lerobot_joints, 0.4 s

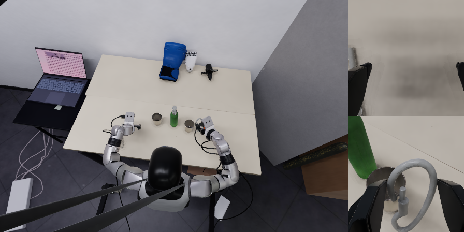R joints -35 -58 6 -17 58 52 12, 364 -144 148, 73 51 -45, 59 -81 3, 46. L joints -38 55 -6 5 -93 71 43, 337 258 56, 56 5 -83, 7 -100 -1, 81. Camera -96 -24 1053, 47 3 -88, 11 -99 2
{"right_j1.pos": -35.1, "right_j2.pos": -57.8, "right_j3.pos": 6.2, "right_j4.pos": -16.6, "right_j5.pos": 58.5, "right_j6.pos": 51.5, "right_j7.pos": 12.1, "right_grip.pos": 56, "left_j1.pos": -37.8, "left_j2.pos": 55.4, "left_j3.pos": -5.9, "left_j4.pos": 5.3, "left_j5.pos": -92.8, "left_j6.pos": 71.2, "left_j7.pos": 43.0, "left_grip.pos": 99}

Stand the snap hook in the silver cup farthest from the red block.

{"right_j1.pos": -34.3, "right_j2.pos": -51.9, "right_j3.pos": 7.0, "right_j4.pos": -20.2, "right_j5.pos": 54.0, "right_j6.pos": 43.2, "right_j7.pos": 8.6, "right_grip.pos": 3, "left_j1.pos": -42.9, "left_j2.pos": 60.3, "left_j3.pos": -7.6, "left_j4.pos": 19.2, "left_j5.pos": -88.9, "left_j6.pos": 75.3, "left_j7.pos": 34.1, "left_grip.pos": 100}
